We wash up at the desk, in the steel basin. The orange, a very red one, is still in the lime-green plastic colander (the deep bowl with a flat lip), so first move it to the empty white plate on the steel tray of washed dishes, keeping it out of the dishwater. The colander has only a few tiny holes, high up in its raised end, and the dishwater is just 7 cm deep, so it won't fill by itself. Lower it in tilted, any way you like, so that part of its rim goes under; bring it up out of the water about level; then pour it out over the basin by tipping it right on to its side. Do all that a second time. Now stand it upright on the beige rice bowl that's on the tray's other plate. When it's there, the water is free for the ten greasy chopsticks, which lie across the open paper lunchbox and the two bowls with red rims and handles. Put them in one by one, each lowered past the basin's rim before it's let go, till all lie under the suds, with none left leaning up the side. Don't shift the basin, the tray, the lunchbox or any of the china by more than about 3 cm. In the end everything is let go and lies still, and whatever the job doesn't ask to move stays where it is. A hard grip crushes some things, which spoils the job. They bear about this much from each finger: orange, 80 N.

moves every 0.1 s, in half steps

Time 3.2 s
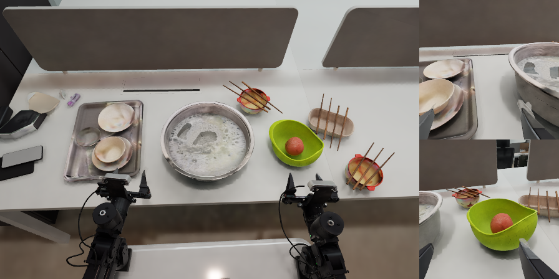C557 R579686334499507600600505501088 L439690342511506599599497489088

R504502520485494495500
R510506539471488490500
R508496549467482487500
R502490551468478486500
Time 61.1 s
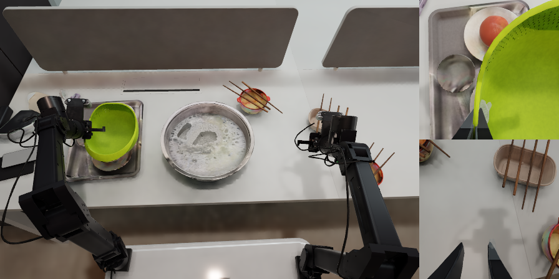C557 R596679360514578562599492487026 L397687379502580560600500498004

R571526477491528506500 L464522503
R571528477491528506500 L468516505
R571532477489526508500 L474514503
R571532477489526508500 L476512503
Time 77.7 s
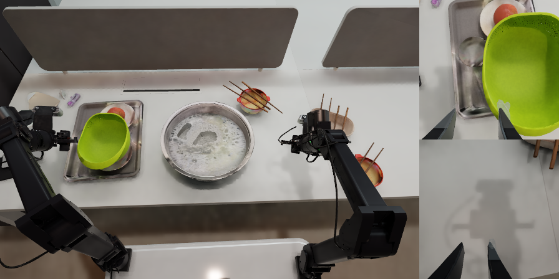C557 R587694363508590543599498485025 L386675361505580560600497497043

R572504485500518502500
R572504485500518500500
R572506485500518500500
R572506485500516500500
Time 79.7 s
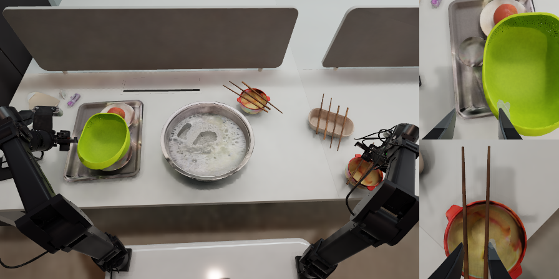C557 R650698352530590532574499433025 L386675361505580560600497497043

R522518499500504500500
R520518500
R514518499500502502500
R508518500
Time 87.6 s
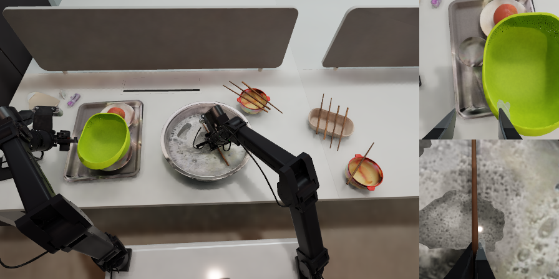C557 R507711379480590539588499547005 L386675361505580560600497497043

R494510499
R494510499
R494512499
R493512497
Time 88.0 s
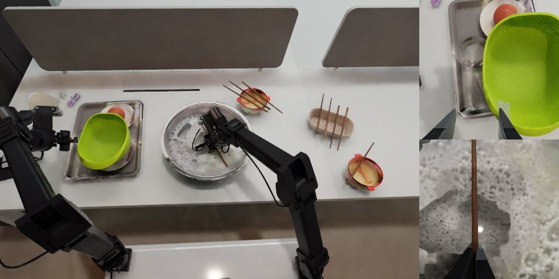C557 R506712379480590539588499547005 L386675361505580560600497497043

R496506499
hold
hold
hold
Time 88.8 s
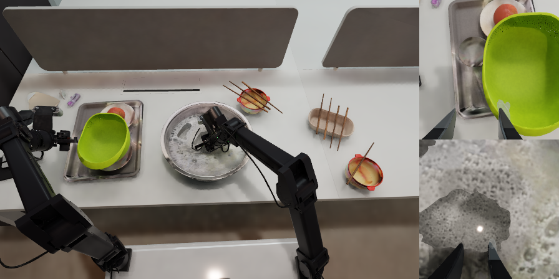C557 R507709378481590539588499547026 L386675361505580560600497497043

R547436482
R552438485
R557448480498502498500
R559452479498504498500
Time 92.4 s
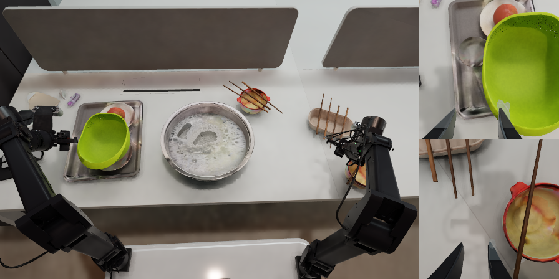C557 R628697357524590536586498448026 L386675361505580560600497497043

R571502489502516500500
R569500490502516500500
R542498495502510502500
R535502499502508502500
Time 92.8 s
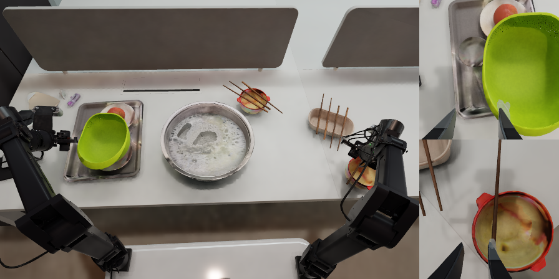C557 R639698355527590534580498440026 L386675361505580560600497497043

R536504497500508502500
R530504498500506500500
R524510499500506500500
R521514502
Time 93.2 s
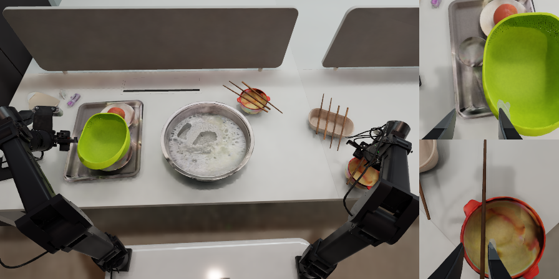C557 R644699355528590533577499437026 L386675361505580560600497497043

R519514502502504500500
R515512501
R507514503
R504518501
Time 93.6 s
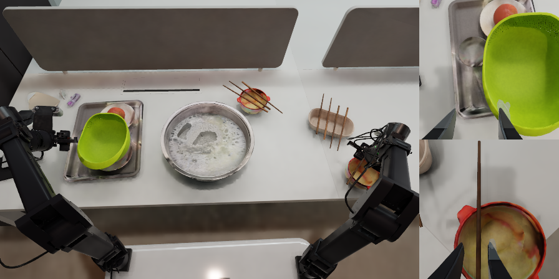C557 R646702356529590533577499436026 L386675361505580560600497497043

R504512501
R504512501
R502514502
R502514502
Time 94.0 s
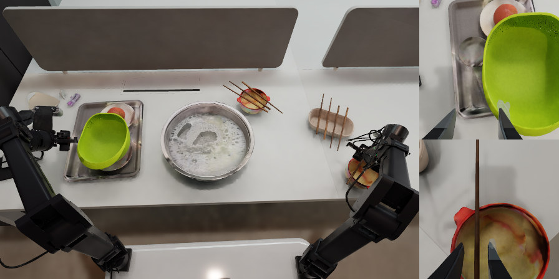C557 R647705356529590533576499436026 L386675361505580560600497497043

R502508500
hold
hold
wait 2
R500524502500502500494
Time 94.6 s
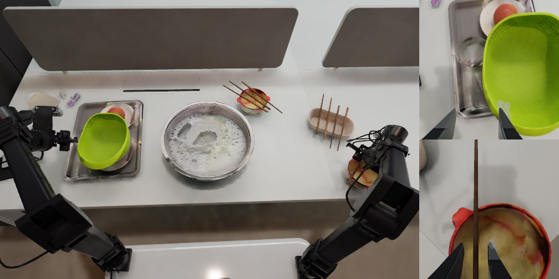C557 R647706356529590533576499435025 L386675361505580560600497497043

R501546504500502500494
R501542504500502500489
R501520504500502500489
R503502505502502498491
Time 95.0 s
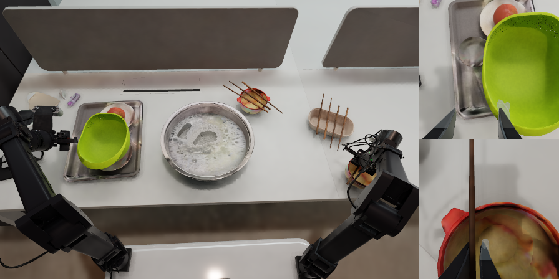C557 R647712356529590532576499435012 L386675361505580560600497497043

R502500502500500498494
R492458502500498500495
R482418502500496500495
R458418507500490498495
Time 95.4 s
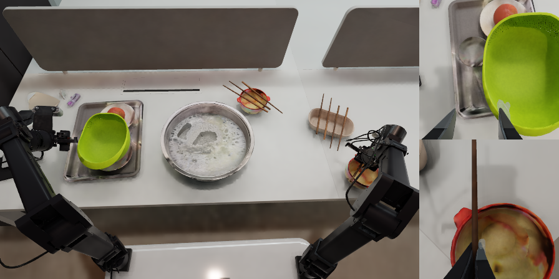C557 R646706356529590532576499435005 L386675361505580560600497497043

R438448507500484498500
R423482504496480503504
R423490504498480500500
R422490508498480500500
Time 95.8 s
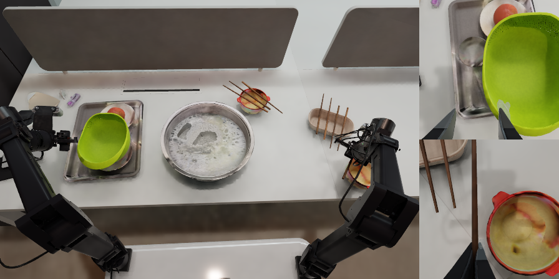C557 R632699358525590536584499445005 L386675361505580560600497497043

R422492510498480500500
R424492510500480500500
R424492508500480500500
R424490508500480500500
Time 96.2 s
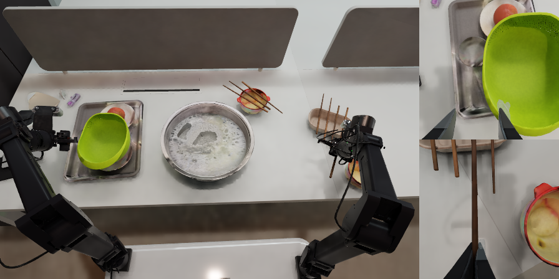C557 R619698361520590539590499456005 L386675361505580560600497497043

R424490508500482500500
R426492507498482500500
R426492507498482498500
R426492507500482498500
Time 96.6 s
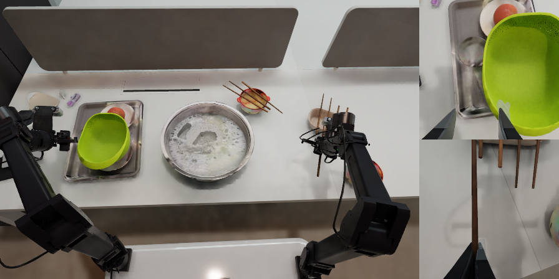C557 R602697363513590541596499471005 L386675361505580560600497497043

R426488507500482500500
R428490507500482500500
R428490509500482500500
R427488511500482498500
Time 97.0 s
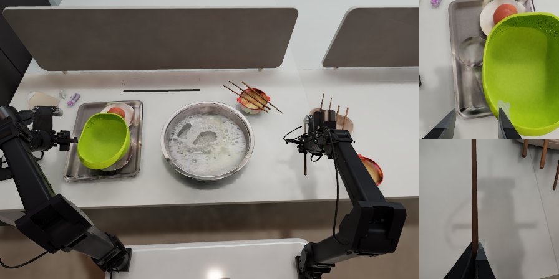C557 R588695365508590543599499484005 L386675361505580560600497497043

R427488511500482498500
R427492511500482498500
R429494511500482500500
R429494513500482500500
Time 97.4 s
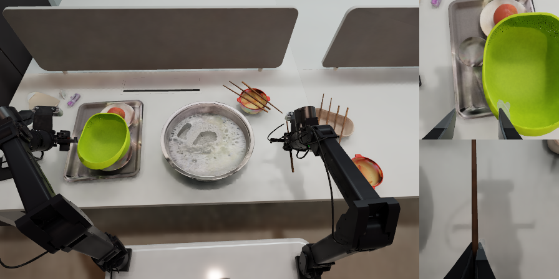C557 R574694367502590544600499497005 L386675361505580560600497497043

R427494513500482500500
R427494513500482498500
R428496515500482498500
R428496515500484498500
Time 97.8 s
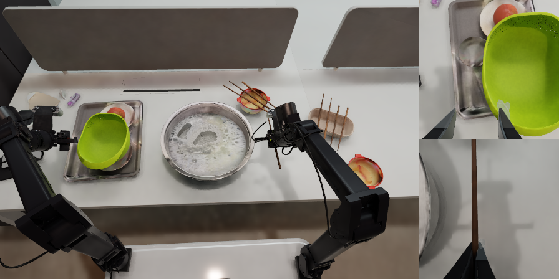C557 R561693369497590544600499508005 L386675361505580560600497497043

R428496517498484500500
R428496517500484500500
R430498517500482500500
R428500517500482498500
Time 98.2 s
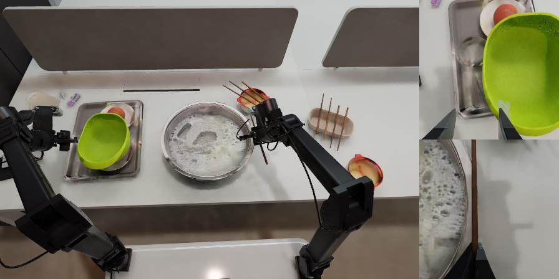C557 R546693373492590543598499521005 L386675361505580560600497497043

R426498518500482498500
R426500516498480498500
R428498515498480498500
R428500517500480500500
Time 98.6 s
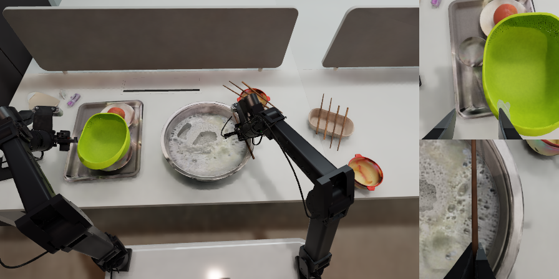C557 R532693377487590542595499532005 L386675361505580560600497497043

R428500515500480500500
R427508513500480500500
R428516509500482498500
R435532501498486498500
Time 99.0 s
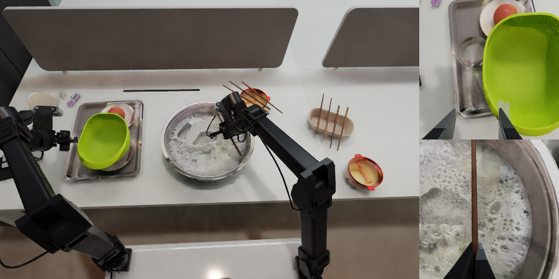C557 R518696380482590540590499543005 L386675361505580560600497497043

R440542498498488498500
R454546497500494500500
R467542497
R481526498
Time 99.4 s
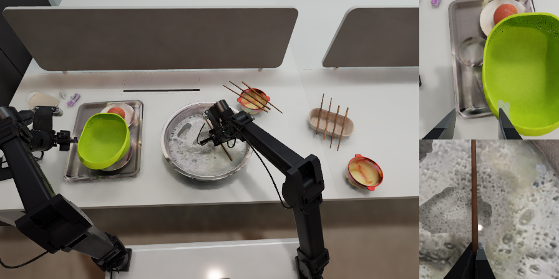C557 R510705379481591538588499547005 L386675361505580560600497497043

R487522499
R487522499
R489522498
R489520498
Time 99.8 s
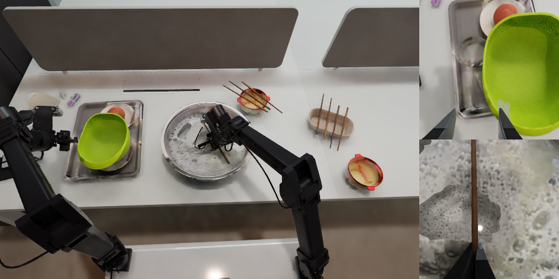C557 R509709378480590538588499547005 L386675361505580560600497497043

R491514498
R491514498
R493510497
R496510499
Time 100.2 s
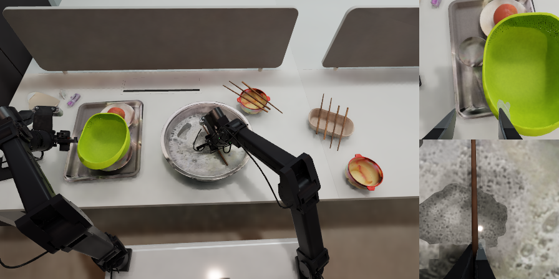C557 R507711378480590538588499547005 L386675361505580560600497497043

R496512499
R493514497
R496508499
hold
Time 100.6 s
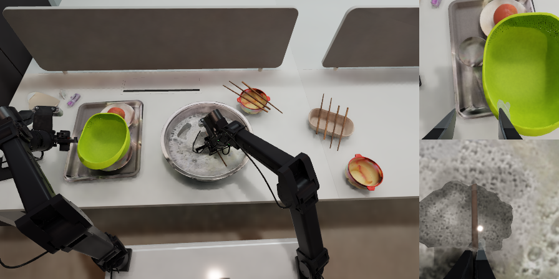C557 R507713377480590538588499547005 L386675361505580560600497497043

hold
hold
R500488500502500500521
R500476500500500500521
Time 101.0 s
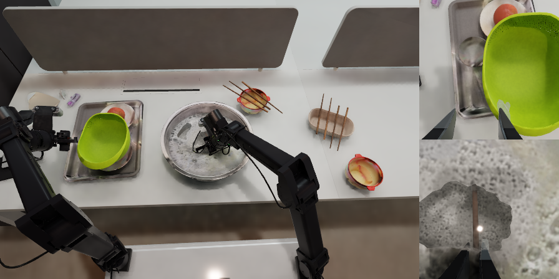C557 R507713377481590539588499547012 L386675361505580560600497497043

R507456515500500500514
R514442530
R522444536
R530452537497498496500
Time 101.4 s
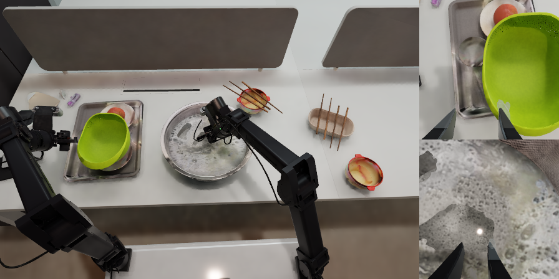C557 R509702384480589540589499546025 L386675361505580560600497497043

R530458537500494498500
R531460539502492500500
R532466544506488501500
R534472546508486500500
